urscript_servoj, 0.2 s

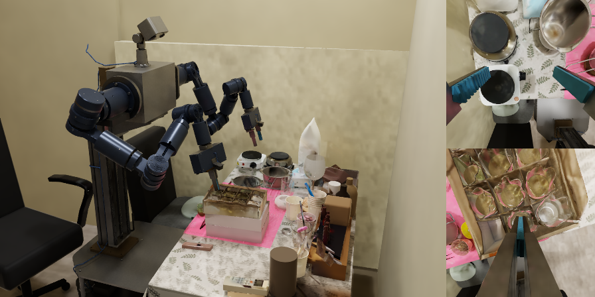R joints 150 -96 24 95 40 -118 -87, 402 -172 177, 29 -7 -95, -25 -97 -1, 0. L joints -108 -76 117 -134 -16 127 -37, 397 427 174, 30 0 -95, 0 -100 0, 91. Camera 959 -1611 900, -32 88 -34, 94 35 0
servoj([2.6212, -1.6819, 0.4128, 1.6559, 0.6967, -2.0614, -1.5139]) # right
rq_move(255) # right
servoj([-1.8867, -1.3281, 2.0370, -2.3464, -0.2787, 2.2239, -0.6383]) # left
rq_move(1) # left

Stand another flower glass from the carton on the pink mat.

servoj([2.6034, -1.6724, 0.4005, 1.6567, 0.6865, -2.0419, -1.5178]) # right
servoj([-1.8801, -1.3299, 2.0437, -2.3490, -0.2718, 2.2206, -0.6408]) # left
rq_move(2) # left
